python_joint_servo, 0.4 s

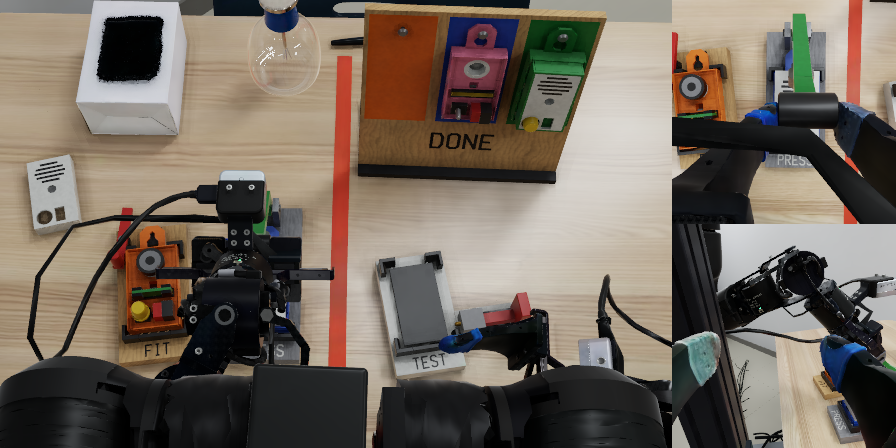R joints -7 81 -60 104 12 25 76, 94 -96 289, 9 97 22, 99 -7 -11, 65. L joints 8 -6 27 121 8 27 72, 265 83 165, 63 0 -78, 1 -100 1, 34. Camera -99 -8 1012, 42 1 -91, 2 -100 0
right.servo_j([-0.119, 1.415, -1.045, 1.815, 0.204, 0.440, 1.332])
right.gripper.move(0.065)
left.servo_j([0.142, -0.105, 0.471, 2.112, 0.144, 0.469, 1.263])
left.gripper.move(0.034)

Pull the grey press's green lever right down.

left.servo_j([-0.066, -0.068, 0.420, 2.008, 0.108, 0.423, 1.264])
left.gripper.move(0.023)
